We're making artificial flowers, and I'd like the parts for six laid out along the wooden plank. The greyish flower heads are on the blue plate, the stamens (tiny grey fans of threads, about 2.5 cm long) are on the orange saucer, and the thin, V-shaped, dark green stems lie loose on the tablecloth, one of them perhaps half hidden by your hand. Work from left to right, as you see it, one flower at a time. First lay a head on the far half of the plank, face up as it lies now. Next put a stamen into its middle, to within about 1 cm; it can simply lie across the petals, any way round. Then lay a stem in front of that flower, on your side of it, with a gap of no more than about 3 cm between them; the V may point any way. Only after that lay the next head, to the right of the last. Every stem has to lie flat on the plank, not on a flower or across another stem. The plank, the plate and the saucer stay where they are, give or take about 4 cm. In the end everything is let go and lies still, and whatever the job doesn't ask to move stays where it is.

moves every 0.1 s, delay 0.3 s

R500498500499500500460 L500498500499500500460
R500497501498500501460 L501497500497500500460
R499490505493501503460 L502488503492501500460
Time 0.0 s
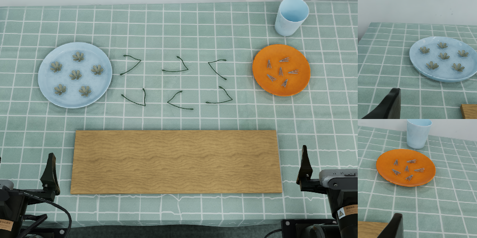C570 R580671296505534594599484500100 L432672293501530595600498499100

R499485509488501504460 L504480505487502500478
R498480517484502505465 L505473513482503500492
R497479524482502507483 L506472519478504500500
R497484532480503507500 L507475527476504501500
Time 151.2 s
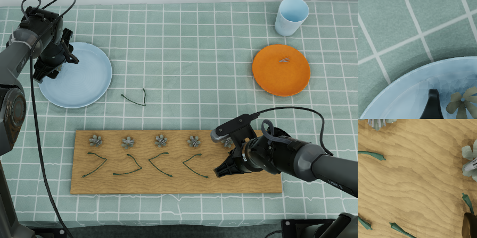C570 R538704298490598519589500546001 L429709358481598509543500590043

hold
hold
hold
R501500499499501500514 L500500500499500500478
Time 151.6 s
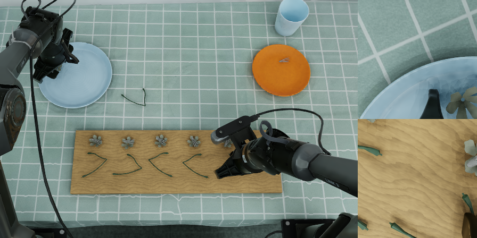C570 R539705297491598518589500546001 L429709358481598509543500590043

R501499499499501500513 L500500500499500500478
R501492498500501500508 L500500500500500500489
R502486497 L500500501500500500491
R506478502499506500500 L500500501500500500491
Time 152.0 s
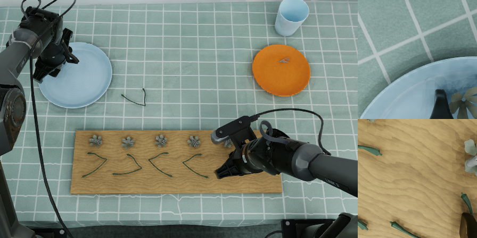C570 R539705297491598518589500546008 L429709358481598509543500590032

R510473508499511501500 L500500500499500500491
R516474524499523503506 L501495500
R521477536498532504506 L502490500
R525484546498539505500 L507481495499502500490
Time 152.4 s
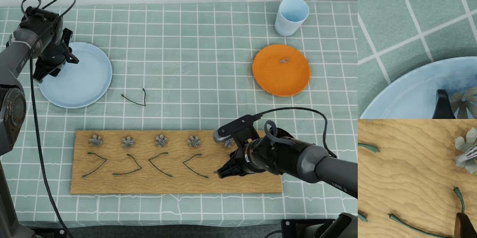C570 R540703297492598518589499545012 L429709358481598509543500590031

R527490550498542506500 L513473492499504500490
R528495551499544506500 L532468484498514499490
R529496552499544506500 L551468478496523498490
R529496552500545506500 L568478469494533497490
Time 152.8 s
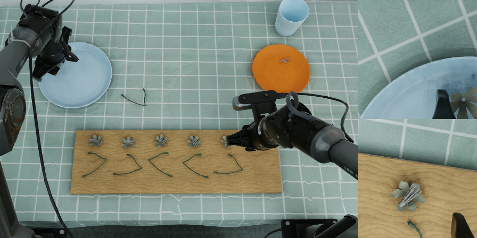C570 R547696310495598520599503511017 L429706358480598509543501590031

R529497552500544506500 L576489463493538497490
R529497552501544507500 L579496460493541497490
R529496553501544506500 L579499460494542497490
R530496553502544506500 L579499461495542497490
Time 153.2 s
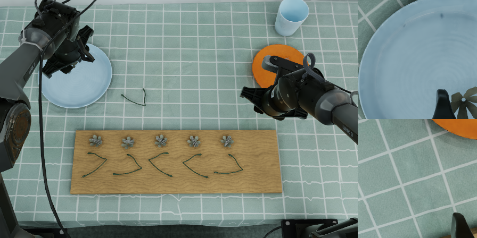C570 R555695327499598522594508468017 L441697355483598511560501580031

R530495552503544506500 L578498461496542497490
R528496546503539506500 L578498462497542497490
R526495541503535505500 L578497463498542496490
R519496528501525503500 L579497463500543496490
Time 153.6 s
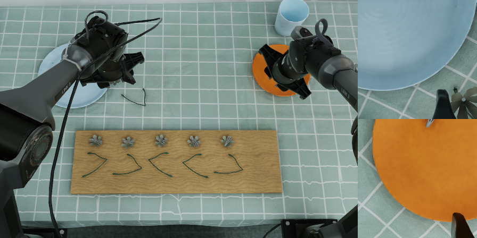C570 R565695348503597523562516423017 L471697342492599510593503538031

R513496517500516502500 L578499462500543497490
R507496507500508501500 L578500462501542497490
R504496502500503500500 L578500462501542497490
R502496500 L577499461502542497490
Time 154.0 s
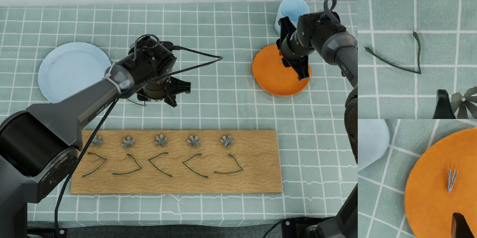C570 R571695361507597524529522407017 L497696332501599512600500490031

R502496500 L577499461503542498490
R502496500 L575503462504541498490
R502496499 L574508463504541498490
R502496500 L560514469503533498490
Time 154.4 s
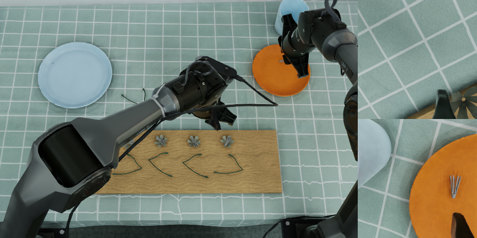C570 R572696362507597524525522406017 L524696322510599512584498445031

R502497500 L546517475502525499490
R501497501 L527517485501515500490
R501497501 L514515492500508500490
R500498501 L506511495499503500490
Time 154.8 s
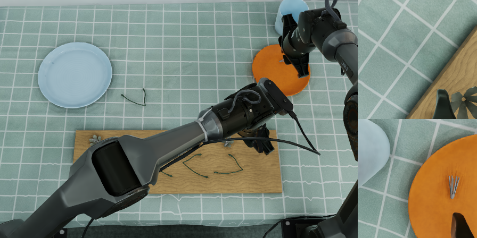C570 R572695362508597524525521406017 L547700312518598512553501415031

L504507496
L505502498
L505499498
L505498498
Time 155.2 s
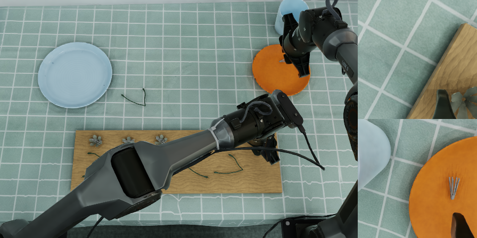C570 R573695362508597524525521405017 L551705310517598511546502411031

L504498498
L504498498
L504498498
L504498498
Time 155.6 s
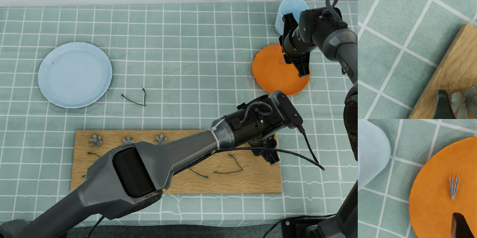C570 R573695362508597524525521405017 L551706310517598510546502411031

L503498499
L502499499
hold
hold
hold
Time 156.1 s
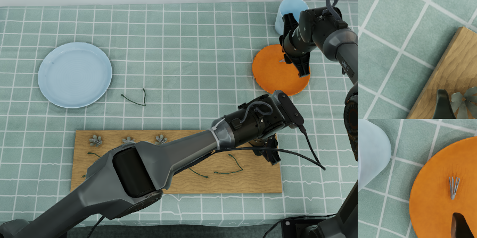C570 R573695362508597524525521406017 L552706310518598510546501411031

R501506501500500499500 L500500499500500500514
R502512503500500498500 L500499499500500500514
R502521505500500496500 L498493499500500500509
R501529507501500494500 L496488498
R500531507501500495500 L485481498500498501500
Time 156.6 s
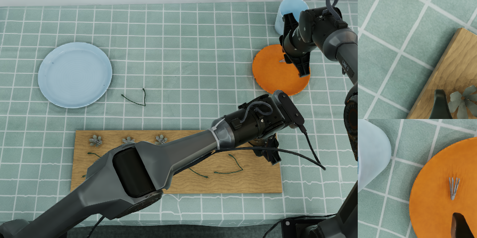C570 R573695362509597524525521406017 L552706310519598510546500411038

R500530506 L473475498499495501500
R500525504 L451476500498488502507
R500521502 L435479504497483501507
R500515500 L422486509497478501500
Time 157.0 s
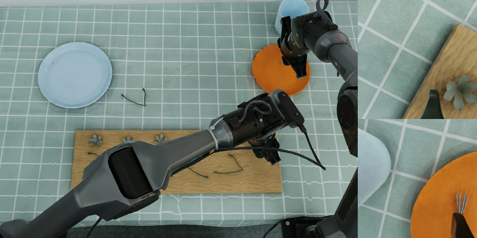C570 R574701365514596525525521406017 L550702309518598510546500411043

R500511499 L417491511497476501500
R500509499 L417494510498475501500
R500509498 L417495508498475501500
R500509498 L417495508498475501500
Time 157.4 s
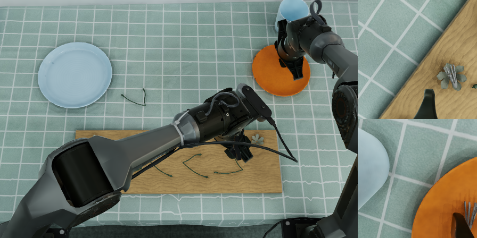C570 R574705366514596526526521406017 L530696308515598510560499420050

R500509498 L415495508498475501500
R500507498 L415496507499476501500
R500504499 L415496506499476502500
L415496505499476502500
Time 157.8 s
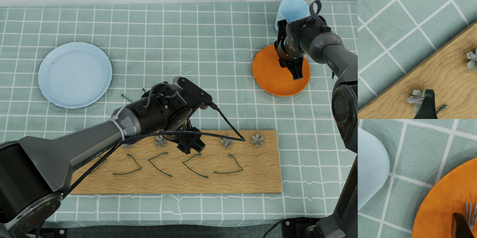C570 R574706366514596526526521406017 L502693310510599510579498439050

L415496505499476502500
L414496505499476502500
L414496504500477502500
L414496503500478502500
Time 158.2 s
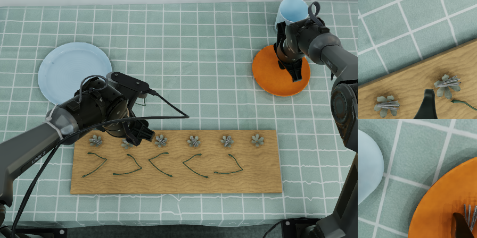C570 R574707365514596525526521406017 L474691311507599511593498463050

L414496501499478503500
L422496500499481503500
L430497497498483502500
L451499495498489502500
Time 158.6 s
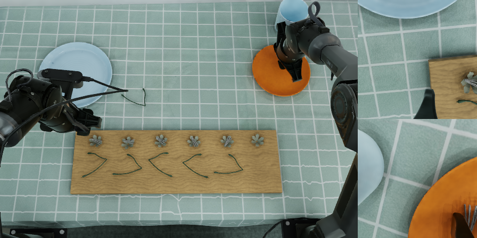C570 R574707365514596525526521406017 L446689313503599513600499491050

L470500493497493501500
L485500493498497501500
L492500494
L496500494
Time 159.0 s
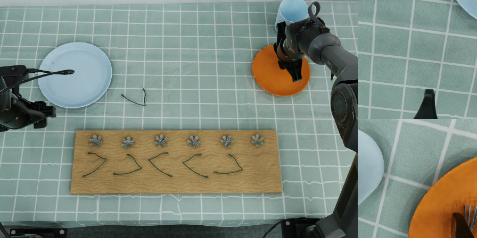C570 R574707365514596525526521406017 L426688315499599515600500510050

L497500494
L497501494
L497501494
L497501494
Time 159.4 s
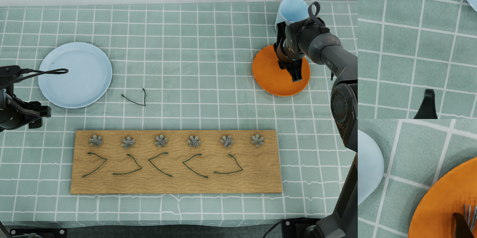C570 R574707365514596525526521406017 L424688314498599515599500511050

L498501495
L499501497
hold
hold
hold
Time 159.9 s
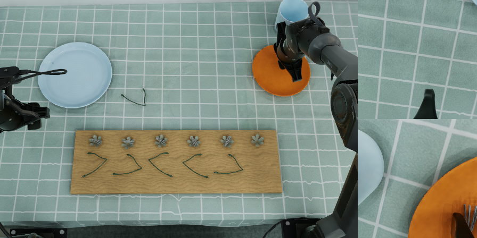C570 R574707365514596525526521406017 L424688313498599514599500511050

R500500500500500500482
R500500500500500500482
R500500500500500500495
hold
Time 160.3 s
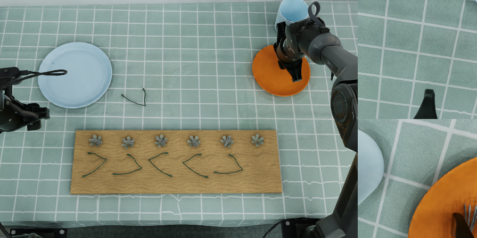C570 R574707365514596525526521406011 L424688313498599513599500511050

hold
hold
R499496498
R499491496
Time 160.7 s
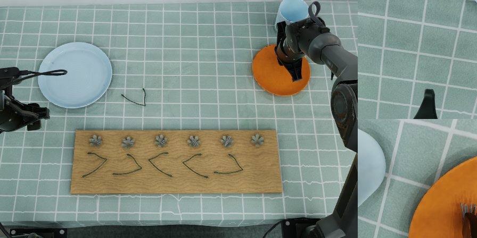C570 R574707366514596525526521406000 L423688313498599513599500511050

R495482489499499500500
R491472483499498499500
R481466463497493498500
R472466446495488498500
R465475428492482496500
R462483420491478495500
R462489416491477495500
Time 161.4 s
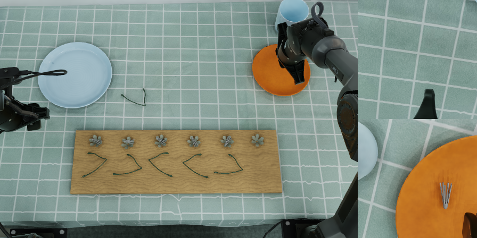C570 R573701361515596525528520406000 L423688313498599513599500511050

R463492415491476496500
R467493423492478496500
R471494431493481497500
R480495452495487498500
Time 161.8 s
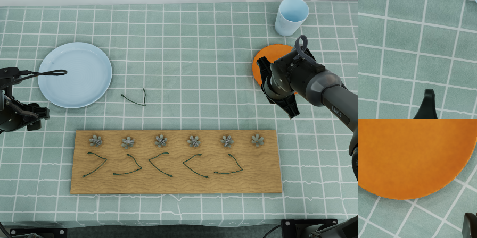C570 R561695335514597519548510413000 L423688313498599513599500511050

R488496469497493499500
R494497484
R497497491
R499497494
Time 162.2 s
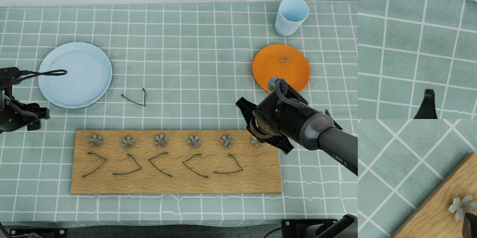C570 R551693312514598515569501427000 L423688313498599513599500511050

R499497495
R499498495
R499498495
R500498496
R500499497
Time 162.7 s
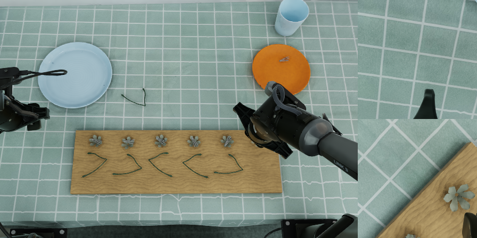C570 R550693310515598515570501428000 L423688313498599513599500511050

hold
hold
hold
hold
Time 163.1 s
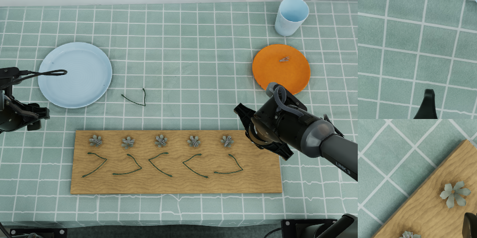C570 R550692309514598514569500428000 L423688313498599513599500511050

R501500504500500500518 L504501501500501500473
R503500508500501500518 L508501503500501500473
R509500524500504499512 L526503509500502500485
R514501540501507498500 L544506515500502500500
R520502556502509496500 L562507523500503499500
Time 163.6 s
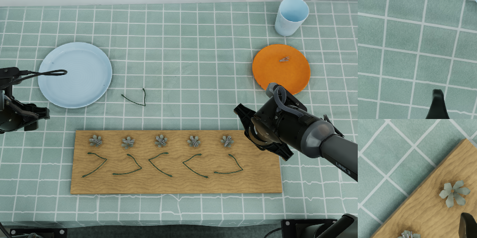C570 R551692309514598514569500427011 L424688313498599513599500511031

R525503565502509495500 L572507529502503499500
R529503571502509494500 L578507532503503499500
R530503572502509494500 L580507532503503499500
R530502571503510494500 L580507533503503499500
